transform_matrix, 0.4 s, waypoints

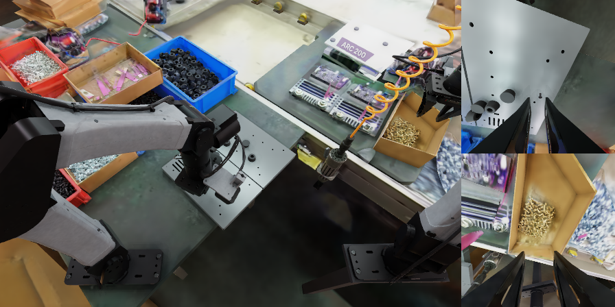R 335 -464 128, -1 1 -100, -38 -92 -1, 44. L 177 124 47, 0 -1 -100, -88 47 -1, 24. Camera -91 62 614, 54 -1 -84, -2 -100 0
right matrix: 0.923 -0.385 -0.015 0.335 -0.385 -0.923 0.014 -0.464 -0.019 -0.007 -1.000 0.128; gripper: 0.044
left matrix: -0.475 -0.880 0.005 0.177 -0.880 0.475 -0.006 0.124 0.003 -0.007 -1.000 0.047; gripper: 0.024

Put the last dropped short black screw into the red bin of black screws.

right matrix: 0.923 -0.385 -0.013 0.335 -0.385 -0.923 0.014 -0.463 -0.018 -0.008 -1.000 0.128; gripper: 0.045
left matrix: -0.475 -0.880 -0.001 0.175 -0.880 0.475 0.006 0.128 -0.004 0.004 -1.000 0.026
